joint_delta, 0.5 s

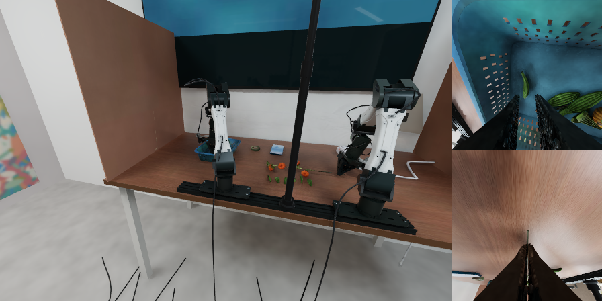R joints -9 109 63 -50 -18 74, 302 -245 21, -4 31 -95, -99 -12 0, 1. L joints 24 127 94 -71 -5 -69, 321 410 42, -23 -2 -97, 97 3 -23, 27. Camera -597 77 459, 89 25 -38, 27 -96 0

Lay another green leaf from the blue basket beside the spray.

R500500500500500500499 L513503471534496512499
